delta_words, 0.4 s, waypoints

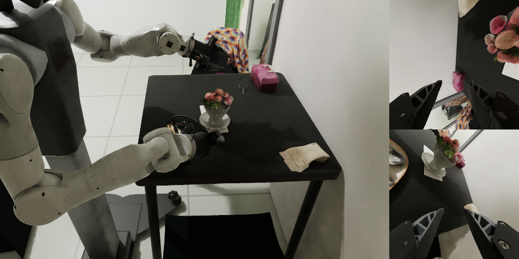R 81 617 672, 63 46 62, 66 -74 -12, 47. L 121 491 1024, 86 48 20, -47 88 -7, 48. Camera 721, 0 63 77, 100 -1 0

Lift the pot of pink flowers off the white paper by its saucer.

R right 1 down 10 away 42 tipnear 7 ccw 12 tipright 7 close 8 L right 11 down 54 away 22 tipaway 12 cw 13 tipleft 2 close 8
